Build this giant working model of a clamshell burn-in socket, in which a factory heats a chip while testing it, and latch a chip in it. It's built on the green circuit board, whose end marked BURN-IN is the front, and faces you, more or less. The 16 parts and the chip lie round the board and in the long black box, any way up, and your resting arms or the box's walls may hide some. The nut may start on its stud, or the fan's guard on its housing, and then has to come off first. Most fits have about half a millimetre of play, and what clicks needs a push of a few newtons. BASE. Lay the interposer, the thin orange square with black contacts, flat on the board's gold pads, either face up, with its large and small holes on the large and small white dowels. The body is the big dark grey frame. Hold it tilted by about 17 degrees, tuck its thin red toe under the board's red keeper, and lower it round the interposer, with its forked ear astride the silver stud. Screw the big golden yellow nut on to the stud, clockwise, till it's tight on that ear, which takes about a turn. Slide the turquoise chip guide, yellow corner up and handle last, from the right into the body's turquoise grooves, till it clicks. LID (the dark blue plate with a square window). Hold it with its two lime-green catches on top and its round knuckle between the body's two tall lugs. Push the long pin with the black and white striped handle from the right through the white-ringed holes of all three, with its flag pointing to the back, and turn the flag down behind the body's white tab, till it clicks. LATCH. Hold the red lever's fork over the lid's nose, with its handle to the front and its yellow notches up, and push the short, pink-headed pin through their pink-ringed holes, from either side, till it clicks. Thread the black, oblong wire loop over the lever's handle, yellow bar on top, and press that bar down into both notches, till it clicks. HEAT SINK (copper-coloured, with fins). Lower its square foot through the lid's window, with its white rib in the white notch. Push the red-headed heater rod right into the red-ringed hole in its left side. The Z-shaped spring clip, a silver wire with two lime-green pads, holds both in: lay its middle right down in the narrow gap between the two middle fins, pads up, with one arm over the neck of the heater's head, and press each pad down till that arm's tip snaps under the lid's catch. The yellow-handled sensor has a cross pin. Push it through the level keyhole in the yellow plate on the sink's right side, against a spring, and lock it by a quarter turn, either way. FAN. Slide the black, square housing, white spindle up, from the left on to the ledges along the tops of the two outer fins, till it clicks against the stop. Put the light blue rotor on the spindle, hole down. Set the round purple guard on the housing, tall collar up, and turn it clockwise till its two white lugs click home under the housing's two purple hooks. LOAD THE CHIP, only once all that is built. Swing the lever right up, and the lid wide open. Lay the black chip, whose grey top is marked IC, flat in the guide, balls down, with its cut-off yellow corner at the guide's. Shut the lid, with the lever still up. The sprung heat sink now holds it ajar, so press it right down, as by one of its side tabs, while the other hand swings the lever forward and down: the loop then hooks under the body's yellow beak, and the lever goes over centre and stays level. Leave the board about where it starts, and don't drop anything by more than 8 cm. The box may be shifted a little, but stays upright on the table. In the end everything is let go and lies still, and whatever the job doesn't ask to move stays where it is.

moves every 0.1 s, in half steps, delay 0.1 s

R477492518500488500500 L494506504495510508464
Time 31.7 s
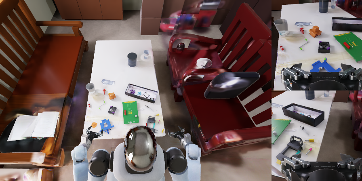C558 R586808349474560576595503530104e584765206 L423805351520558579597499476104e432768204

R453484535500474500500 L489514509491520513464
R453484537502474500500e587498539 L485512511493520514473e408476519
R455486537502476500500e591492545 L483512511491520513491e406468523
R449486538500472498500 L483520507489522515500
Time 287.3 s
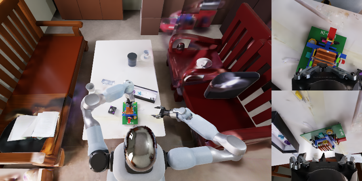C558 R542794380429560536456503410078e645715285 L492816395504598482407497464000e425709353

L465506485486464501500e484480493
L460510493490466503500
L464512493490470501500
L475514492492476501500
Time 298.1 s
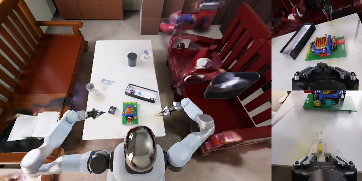C558 R566841392429569491486500599022e625736326 L440795378570560538516539409000e367718266

R492508497
R490510497
R488508497
R492508497
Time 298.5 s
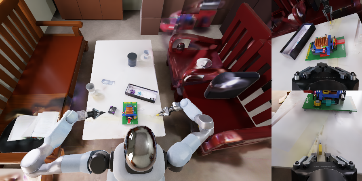C558 R565843392429569491487500599022e625737326 L440795378570560538516539409000e367718266

R494506498500500500478
R498504498500500500478
R500502498500500500487
R500502498500500498492
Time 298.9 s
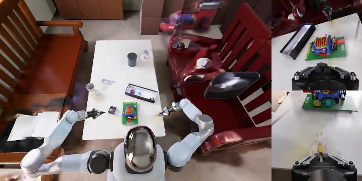C558 R564843392428569491487499599008e625737326 L440795378570560538516539409000e367718266

R500502498500500498492
R500502498500498500492
hold
hold
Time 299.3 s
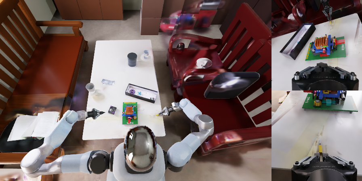C558 R564843392429569491486499599008e625737326 L440795378570560538516539409000e367718266

hold
hold
R500466500
R500432500
R482428505518500501492
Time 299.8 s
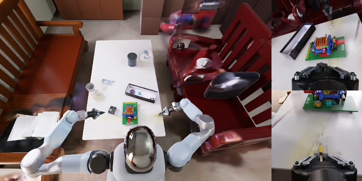C558 R565838391429570491487500599008e628734323 L440795378570560538516539409000e367718266

R460448505532498504492
R444466492534496507492
R442474494538496507492e530498448
R444478494538498507492e526504450
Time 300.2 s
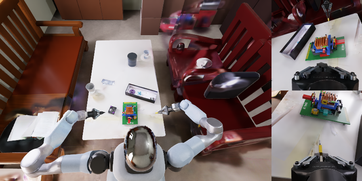C558 R559832393429570506488478597008e634729316 L440795378570560538516539409000e367718266

R444482492536498507492
R442482492536498507492
R444482492536498507492
R447482490536498507492
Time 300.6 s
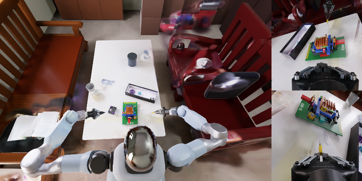C558 R550829393427563525489452587008e638730308 L440795378570560538516539409000e367718266

R448484492536498507492
R450486492536498505492
R450486492536500505492
R450486492534500505492e499528488
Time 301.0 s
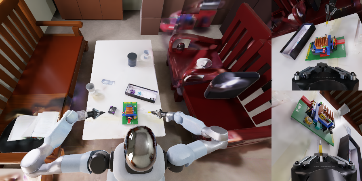C558 R541827393425552541490429570008e639732304 L440795378570560538516539409000e367718266

R451488490534498505492e495534492
R450484496536500507492
R452488496536500505492
R452490494536500505492
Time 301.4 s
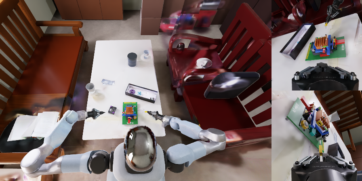C558 R531824393424535555492411545008e637739304 L440795378570560538516539409000e367718266

R454490495534500505492
R458496495534500505492
R460494499536500505492
R460498497534500503492
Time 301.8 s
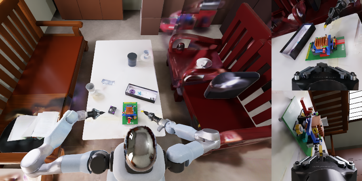C558 R522821392423518561496403523008e633746306 L440795378570560538516539409000e367718266

R466498499530502502492e474550504
R478500500520502502492e482538499
R492510505510502501492
R497516508506500500492
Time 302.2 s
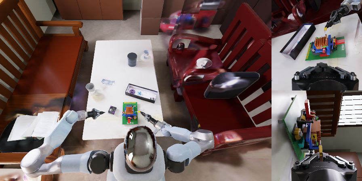C558 R516821391423505564497400504008e628755308 L440795378570560538516539409000e367718266

R498518506
R498514504504500500492
R496512502
R498514502502502498492
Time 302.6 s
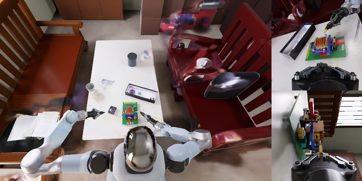C558 R515824392423503564498400501008e626758309 L440795378570560538516539409000e367718266

R500512502502502498492
R496510502504500500492
R498508502
R502506502
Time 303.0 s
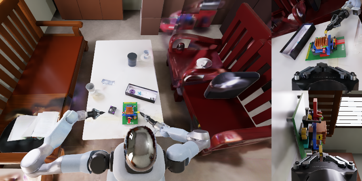C558 R514826392423501564497400499008e625760309 L440795378570560538516539409000e367718266

hold
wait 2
R494500500500498500492
R490500499500496500492
R486500499502494500492
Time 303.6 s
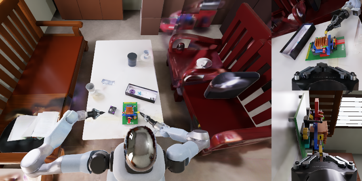C558 R514826392423501564497400499008e624761310 L440795378570560538516539409000e367718266

R492498501
hold
hold
hold
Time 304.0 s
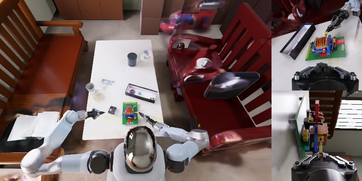C558 R513826392422501562497400498008e624761310 L440795378570560538516539409000e367718266

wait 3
R496500502
R490500501
R488500501
R490500501
R488500501
R488498501
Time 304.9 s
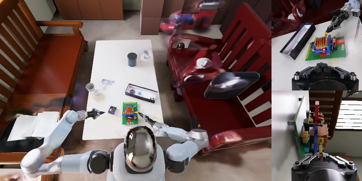C558 R511826392421501562497400498008e623762311 L440795378570560538516539409000e367718266

R488498501
R488498501
R486498501
R486500501
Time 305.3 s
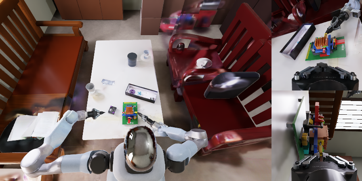C558 R508826392421501562497400497008e622763312 L440795378570560538516539409000e367718266

R486500501
R488500501
R488500501
R488500501
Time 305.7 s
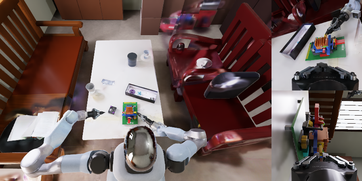C558 R506826392421501562497400497008e621763312 L440795378570560538516539409000e367718266

R490500499
R490500499
R492500499
R494500500
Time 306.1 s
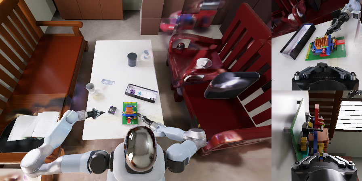C558 R505826392421501562497400497008e621763313 L440795378570560538516539409000e367718266

R496500500
R496500500
R496500500
R496500500
R496500500
R496500500
R500500500
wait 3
R500500500484500501492
R498500498468498500492
R498500498462498499492
R498500498462500501492
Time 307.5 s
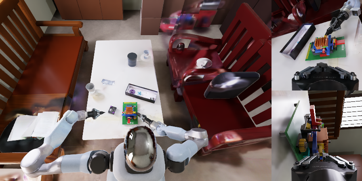C558 R505826392421510561497401513008e623760312 L440795378570560538516539409000e367718266

R498498498462500501492
R498498498462500499492
R498498498464500499492
R498498498464498499492e513486493
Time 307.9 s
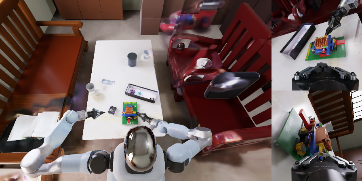C558 R505826392421526556498409540008e627754312 L440795378570560538516539409000e367718266

R498498498462498499492e510488495
R498498498462500501492
R498498498464500501492
R498498498464500499492
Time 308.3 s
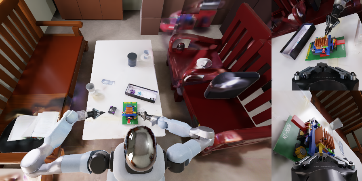C558 R505827391421542545498426567008e629751313 L440795378570560538516539409000e367718266

R498498498462500499492
R498498498462500499492
R498498500464498499492
R498498502464498501492
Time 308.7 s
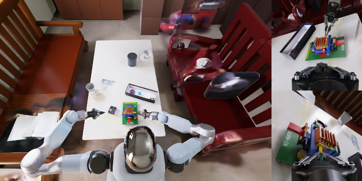C558 R505826391422553533498445584008e628748315 L440795378570560538516539409000e367718266

R500500502464500501492e487508515
R500500502464500499492e485512517
R498498502462500499492
R498498502462500499492
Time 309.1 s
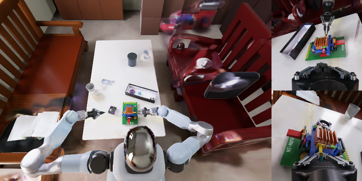C558 R505826391422560517498470595008e625749319 L440795378570560538516539409000e367718266

R500500502464500501492
R500500502464500501492
R500500502478500500492
R500500502494500500492
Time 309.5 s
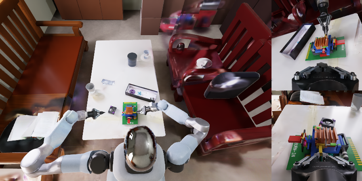C558 R505826391421562501498495600008e621749325 L440795378570560538516539409000e367718266

hold
hold
R500500500500500500514
R500500500500500500509
R500500500500500500506
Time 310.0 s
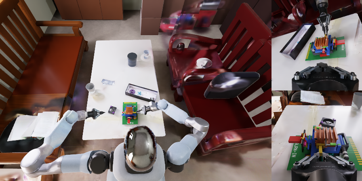C558 R504826391421562500498497600013e620749326 L440795378570560538516539409000e367718266

hold
R508494501
R518488499
R542468501
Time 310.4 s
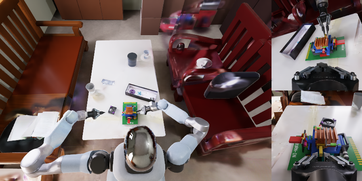C558 R505826391421562500498497600016e621748325 L440795378570560538516539409000e367718266

R558452500
R538464505
R508486503
R496496498
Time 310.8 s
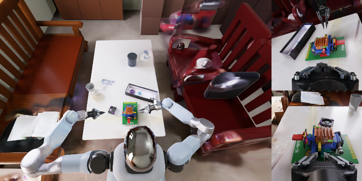C558 R514820391422562500498497600016e626744322 L440795378570560538516539409000e367718266

hold
hold
R513494515492512497516 L503524518493506512540
R528490532483522493516 L503548536486512523540
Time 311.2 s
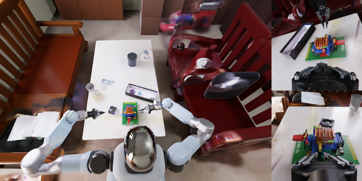C558 R514820391422562500499499600018e626744322 L440795378570561537515538409004e367717269

R537488543481526491512 L505556546484516529540
R539486545483528491500 L499560544484514529540
R541488545481528491500 L499560546484514529540
R539488545481528493500 L499562544482514529540
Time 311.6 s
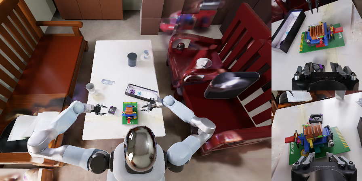C558 R520818398426567505518513598032e626742322 L441806387560577523498530405059e370709292

R537488545481528493500 L499560546482514529526
R537490543481528491500 L499560546484514529513
R537486545481528491500 L496560548484514529500
R537486543483526493500 L497558546484514527500
